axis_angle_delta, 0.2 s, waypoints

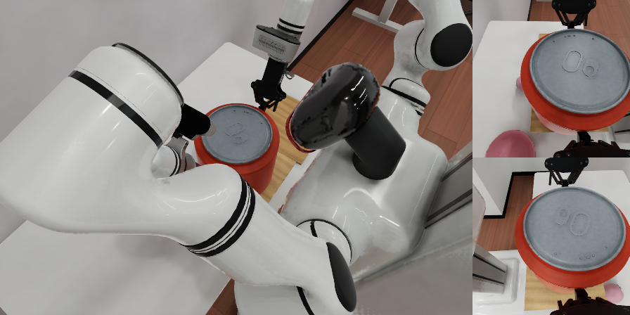R 266 -141 180, -1 45 -89, 100 1 0, 0. L 266 84 178, 0 -45 -89, -100 0 0, 0. Camera 29 316 803, 29 -42 -86, -82 -57 0

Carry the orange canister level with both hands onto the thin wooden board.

right position: -0.5 1.6 1.1; rotation: 0.96 0.19 0.20 2.2
left position: -0.4 -1.5 1.2; rotation: -0.95 0.23 -0.21 2.2
